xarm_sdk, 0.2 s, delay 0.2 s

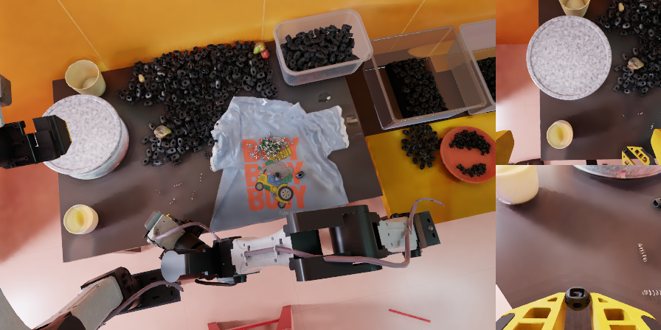R 133 223 28, 62 62 -49, 71 -71 0, 15. L 276 350 319, 48 -1 -88, -1 -100 0, 94. Camera 19 37 834, 26 -6 -96, -20 -98 0
right.set_servo_cartesian([132.9, 222.5, 27.8, 179.8, -60.8, 45.2])
right.set_gripper_position(135)
left.set_servo_cartesian([276.1, 349.5, 319.3, 179.8, -28.6, -0.4])
left.set_gripper_position(850)

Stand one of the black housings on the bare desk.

right.set_servo_cartesian([133.1, 221.5, 13.7, 178.3, -59.2, 46.7])
right.set_gripper_position(88)
left.set_servo_cartesian([276.2, 349.5, 319.4, 179.8, -28.7, -0.4])
